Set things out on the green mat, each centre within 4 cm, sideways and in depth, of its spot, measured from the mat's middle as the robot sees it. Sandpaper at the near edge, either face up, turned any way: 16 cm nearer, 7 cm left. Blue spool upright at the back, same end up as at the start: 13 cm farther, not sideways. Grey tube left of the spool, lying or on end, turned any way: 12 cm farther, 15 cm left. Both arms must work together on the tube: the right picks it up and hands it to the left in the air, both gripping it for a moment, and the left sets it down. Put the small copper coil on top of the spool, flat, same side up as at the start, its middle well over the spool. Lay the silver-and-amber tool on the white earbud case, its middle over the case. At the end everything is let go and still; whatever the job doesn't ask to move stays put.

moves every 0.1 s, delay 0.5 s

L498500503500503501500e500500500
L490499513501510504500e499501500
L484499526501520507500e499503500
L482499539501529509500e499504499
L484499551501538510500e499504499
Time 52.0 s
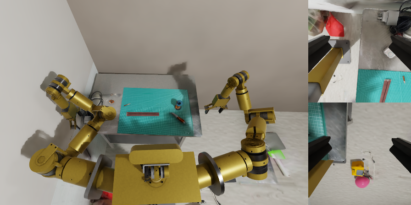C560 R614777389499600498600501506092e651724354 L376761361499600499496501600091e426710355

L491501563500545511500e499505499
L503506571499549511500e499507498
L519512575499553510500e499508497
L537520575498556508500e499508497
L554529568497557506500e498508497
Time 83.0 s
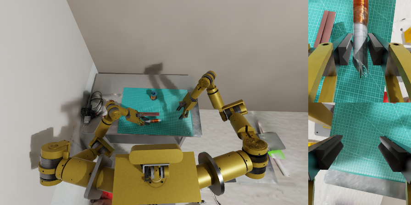C560 R549775385475597495483501599061e615727361 L491794377557582509516499401026e410755322

L477497568502486500490e502488518
L466495587502482500490e504483525
L459495592501481500490e505478529
L457495586500481499490e505475530
L462495572499484499490e505474528
L471496555499488499490e506475525
L480497537499492499490e505480518
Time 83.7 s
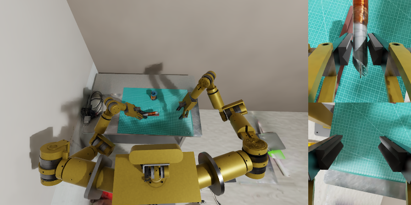C560 R549775385475597495483501599061e615727361 L484794397554582518530501404026e411752327

L490498520499496499490e503486512
L498498508e501493506
L500499502
hold
hold
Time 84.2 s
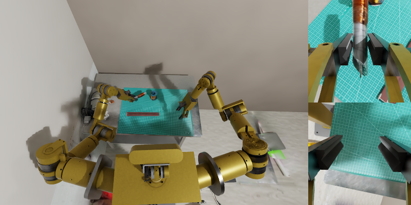C560 R549775385475597495483501599061e615727361 L463794434547582532556500417026e413741340

hold
L500503501
L500507501
L500509500
L499510500
L499511501
L499512500e491503500
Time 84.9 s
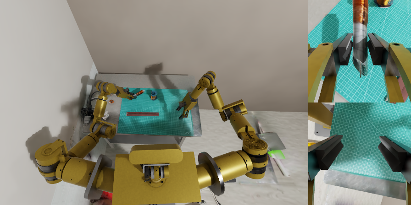C560 R549775385475597495483501599061e615727361 L461793438547582533557500418026e414738343

L499513500e490504500
L496515501
L498514500
L499514500
L499514500
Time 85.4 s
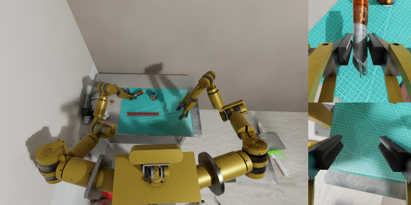C560 R549775385475597495483501599061e615727361 L462797439548581533557500418026e413739342

L500514499
L499509499
L499506499e493501501
L500505500e492500501
L497504500500500501520
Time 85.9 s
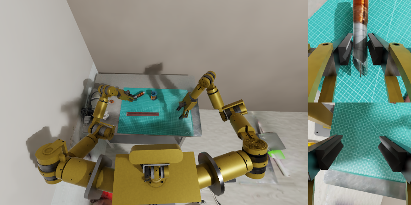C560 R549775385475597495483501599061e615727361 L461804439547582533557500418026e410741342

L499501500500500500520
L500500500500500500516
hold
hold
hold
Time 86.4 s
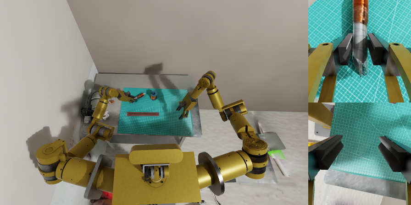C560 R549775385475597495483501599061e615727361 L461808439548582533557500418028e408742341

hold
L500494500500500500518
L500488500500500500518
L500486501500500500512
L500486501
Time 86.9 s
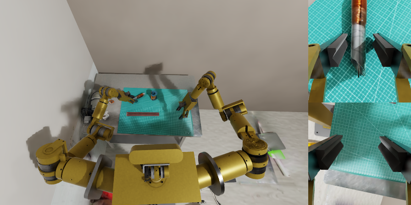C560 R549775385475597495483501599061e615727361 L461808439548581533557500418043e408742341

L500485501
L500485501
L501485501
L501489501
L500495501e494499502
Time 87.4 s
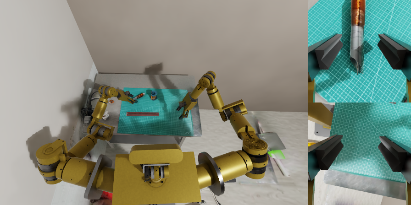C560 R549775385475597495483501599061e615727361 L461805438547582532557499418060e408741342

Le494500501
L497501500
hold
hold
hold
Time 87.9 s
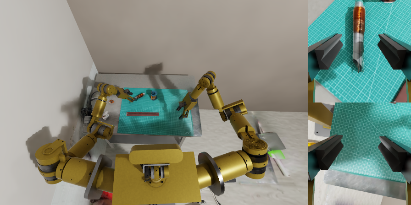C560 R549775385475597495483501599061e615727361 L461798438548582532557499418060e408739343

hold
L496500501500499499500e499503498
L484501503501496498500e497510492
L467502504502491497500e494520484
L448506503502486496500e491527477
L431511499502483497500e490529473
L419514495502481498500e490529470
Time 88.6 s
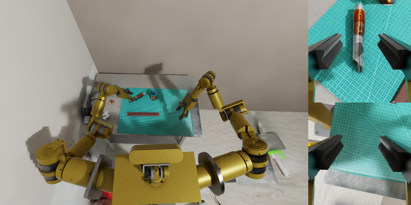C560 R549775385475597495483501599061e615727361 L461797439548581533558499418060e407741342

L418516489500481499500e491525472
L428516485499484500500e492519477
L454510489500490500500e495512485
L482504495500496500500e498505493
L497502498
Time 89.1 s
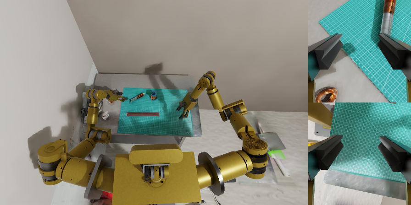C560 R549775385475597495483501599061e615727361 L435799440542578547575500433060e404750334

hold
hold
hold
L500503500
L500507499500499500500
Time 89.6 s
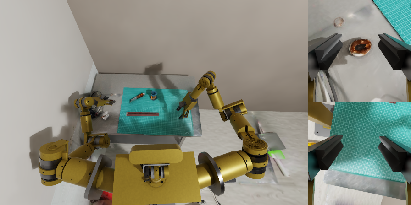C560 R549775385475597495483501599061e615727361 L410804435532578554586500449060e401757325

L500508498
L501508498
L500507499500499500500
L500506499
L501506499
L501503500500500500460e494502498
L500502499500500500460e493501499
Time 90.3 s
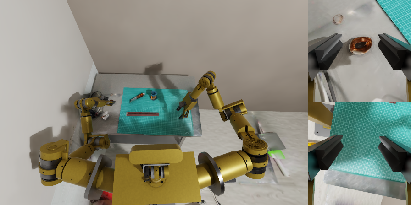C560 R549775385475597495483501599061e615727361 L409806435531578555587500450060e402758324

L498502499500500500469
L499500500499500500478
L500500500500500500478
L500500500500500500478
L500495499
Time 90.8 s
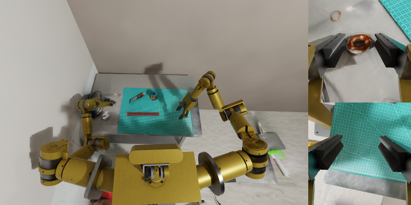C560 R549775385475597495483501599061e615727361 L410808435531577555587500451041e401759322

L500488500
L500485501
L500489501
L500495502
hold
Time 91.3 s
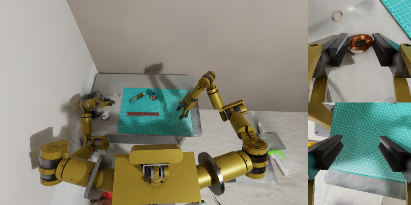C560 R549775385475597495483501599061e615727361 L409808434531577555587499451041e400759322

hold
hold
L508497503501501500490e501499502
L529491509501504499490e504495506
L556484515502508497490e507490513
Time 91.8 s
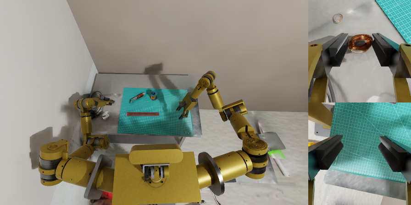C560 R549775385475597495483501599061e615727361 L409805434531578554587499451041e401758324

L580477518503512496490e511485518
L596474515502514496490e514479523
L604472510502515497490e516474526
L605474503501514499490e518470526
L598479496500513500490e519467526
L588484493499511501490e520464524
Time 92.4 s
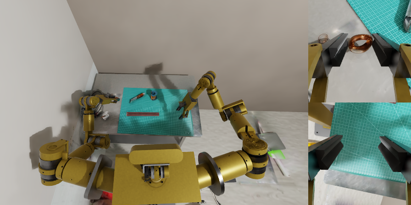C560 R549775385475597495483501599061e615727361 L426800439538576553583498444041e402755328

L570489494499507503490e520463522
L553492497500504505490e520464518
L536495502500501505490e518465514
L523495507500499504490e516469511
L512495510501498504490e513474508
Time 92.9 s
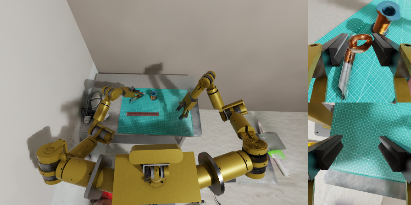C560 R549775385475597495483501599061e615727361 L484788442554573541565494424041e411739341

L506494510501498503490e510480505
L502496507501498502490e506488503
L501497503e502496501
hold
hold
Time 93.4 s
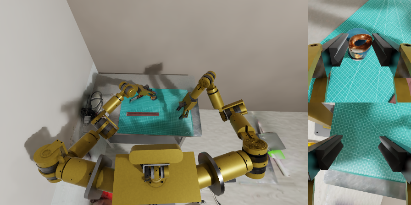C560 R549775385475597495483501599061e615727361 L503786444550577539565497424041e419724349

hold
hold
L501504500
L502508501
L502511500500500500487
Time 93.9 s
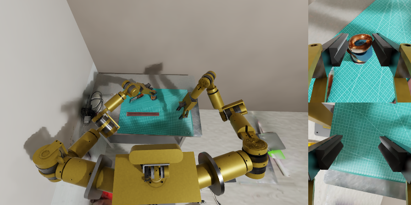C560 R549775385475597495483501599061e615727361 L503785446547578541566499425041e422719350

L502511500
L501509500
L500505499
L499506499
L499505499499500500539e497497502
L499504498499500500539e497497502
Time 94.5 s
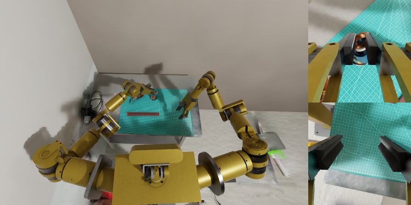C560 R549775385475597495483501599061e615727361 L504787447548577542566499425016e423719350

L497504499500500501528
L497504500500500501509
L499502500
L499501500
L499502499
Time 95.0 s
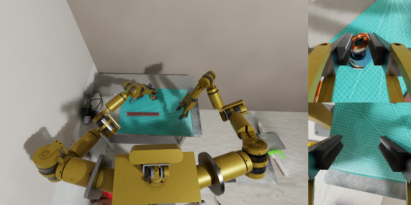C560 R549775385475597495483501599061e615727361 L506787447549576542565499424037e423718350

L499496499
L499490499
L499486501
L499485501
L500485501
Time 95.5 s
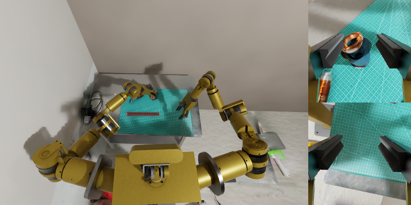C560 R549775385475597495483501599061e615727361 L506788447548577542565500424055e423718350

L500488501
L500494501
Le496497503
Le496497503
L497500502
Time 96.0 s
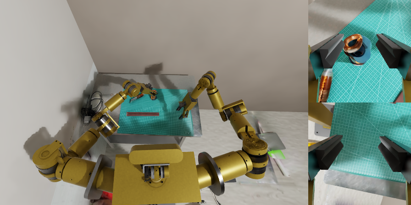C560 R549775385475597495483501599061e615727361 L504784446548578541566499424055e421718351

hold
hold
hold
hold
hold
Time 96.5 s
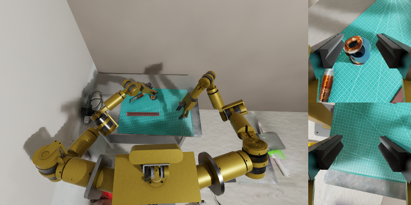C560 R549775385475597495483501599061e615727361 L504783446547578541566499425055e420716352

hold
L498502495499502502500e499499501
L492510482499509507500e497497503
L484519467498517513500e493495504
L474527453496523518500e491493506
L466529444495528520500e490492506
L460529440494530520500e489493506
L458525443492527517500e490494505
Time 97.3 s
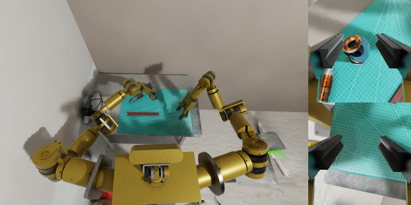C560 R549775385475597495483501599061e615727361 L504784442547580537561502420055e419715352

L462518455493521513500e491495504
L475509473496512508500e493498503
L489503491498505503500e497499501
hold
hold
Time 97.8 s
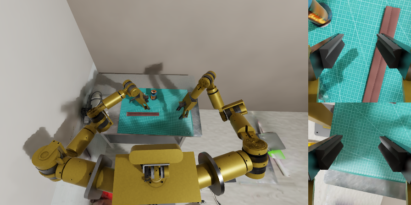C560 R549775385475597495483501599061e615727361 L489798413530595509516504401055e416712355

hold
hold
L501504499
L502507499
L502509499
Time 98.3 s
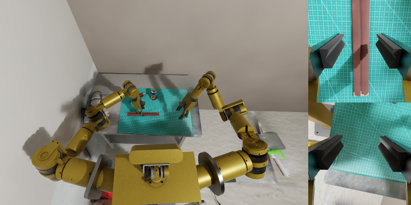C560 R549775385475597495483501599061e615727361 L480802403521598499499499400055e414711355

L501510499500499500500
L500507499
L500506499
L501507499
L500508499
L500506499
L500505500
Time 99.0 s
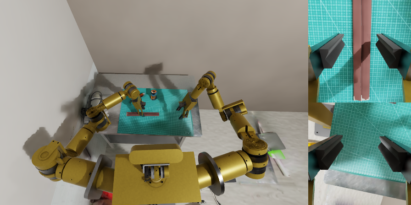C560 R549775385475597495483501599061e615727361 L481804403521598499500499400055e415712355

L500505500
L500503499500500500465
L500501499500500500465
L500500500500500500476
L500500501500500500484
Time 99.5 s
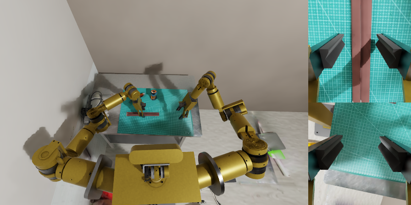C560 R549775385475597495483501599061e615727361 L481808403521598499500499400055e416713354

L499500500500500500485
L500500500500500500485
L500494500
L500488500
L501486501
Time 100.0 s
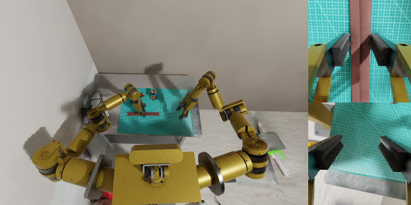C560 R549775385475597495483501599061e615727361 L482808403521598499500499400036e416714354

L500488501
L500494501
hold
hold
hold
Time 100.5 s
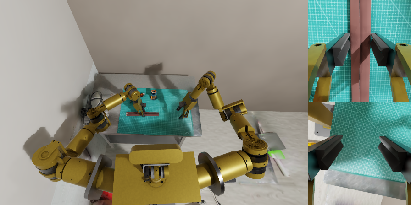C560 R549775385475597495483501599061e615727361 L481806402521598499500499400035e415713354

L501500497e500501500
L505501488e498504499
L508503477499501501490e495508499
L509503469499503501490e494511498
L511502462e491514497
L510501459e489515497
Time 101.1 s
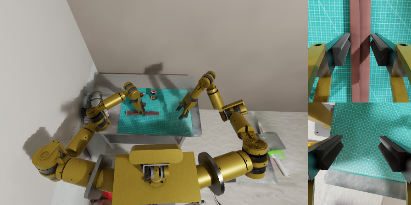C560 R549775385475597495483501599061e615727361 L482804403521598499500499400035e414712355

L507501460500502500490e490514497
L505500465e491513497
L503499472500502499490e493510497
L502499482e494507498
L500500493e498503499
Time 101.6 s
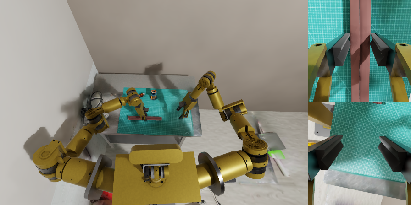C560 R549775385475597495483501599061e615727361 L487803388521598499498499400035e411717354

hold
hold
hold
hold
L500504499
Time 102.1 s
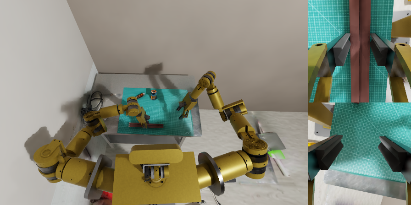C560 R549775385475597495483501599061e615727361 L490803374521598498496499400034e408722353

L500507498
L500505498
L500505499
L499506500
L499506499
L499505499
L500504499
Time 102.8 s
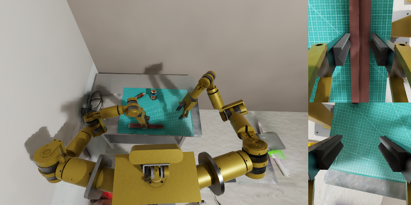C560 R549775385475597495483501599061e615727361 L489804374521598498496499400034e407723352

L500504500
L500504500
L500503500
L499501499500500500520
L499500500501500500520
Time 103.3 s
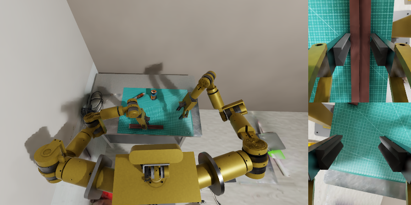C560 R549775385475597495483501599061e615727361 L490807373521598498496499400034e407724351

L500500500500500500516
hold
hold
hold
hold
